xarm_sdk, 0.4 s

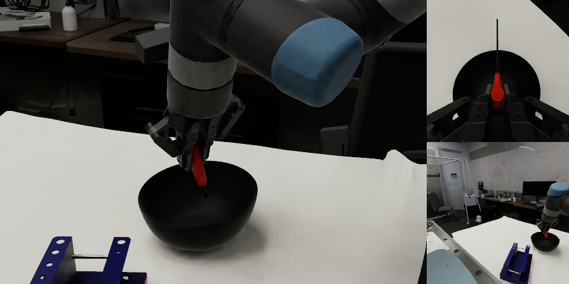R 564 -64 132, 26 -35 -90, -58 -80 15, 14. Camera 274 505 436, 38 -83 -41, -91 -42 0
arm.set_servo_cartesian([564.4, -64.0, 132.1, 170.8, -24.4, -32.2])
arm.set_gripper_position(143)

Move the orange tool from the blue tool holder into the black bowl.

arm.set_servo_cartesian([558.5, -69.2, 134.4, 170.3, -26.5, -32.5])
arm.set_gripper_position(4)
